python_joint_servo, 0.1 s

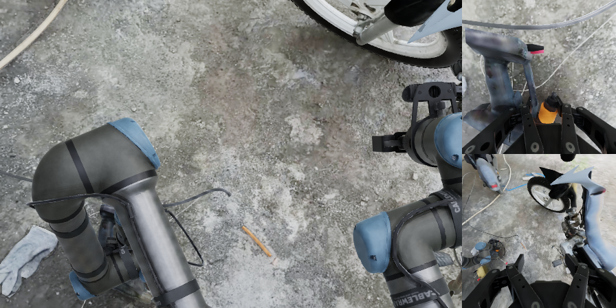R joints -73 -54 -112 -78 83 14, 370 -282 802, 47 -1 -88, 1 -100 2, 87. L joints -67 -162 -120 12 95 31, 442 289 41, 1 7 -100, -14 -99 -7, 52. Camera -230 60 1984, 45 -2 -90, -4 -100 0
right.servo_j([-1.275, -0.939, -1.955, -1.368, 1.442, 0.252])
right.gripper.move(0.087)
left.servo_j([-1.161, -2.822, -2.089, 0.217, 1.655, 0.546])
left.gripper.move(0.052)

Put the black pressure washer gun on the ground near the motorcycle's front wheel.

left.servo_j([-1.164, -2.777, -2.102, 0.187, 1.655, 0.543])
left.gripper.move(0.012)
